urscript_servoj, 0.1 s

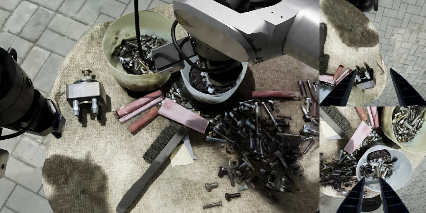R joints -114 -35 93 -74 77 -77 37, 457 -40 149, 14 -6 -99, 89 45 10, 29. L joints -104 94 -92 -132 -77 -74 31, 273 250 144, 0 0 -100, -1 100 0, 69. Camera 134 -5 767, 34 8 -94, 22 -98 0
servoj([-1.9917, -0.6168, 1.6314, -1.2992, 1.3492, -1.3440, 0.6400]) # right
rq_move(182) # right
servoj([-1.8095, 1.6333, -1.6095, -2.3004, -1.3491, -1.2890, 0.5460]) # left
rq_move(82) # left

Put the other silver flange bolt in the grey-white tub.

servoj([-1.9756, -0.5890, 1.6612, -1.1681, 1.3190, -1.3059, 0.5443]) # right
rq_move(255) # right
rq_move(80) # left
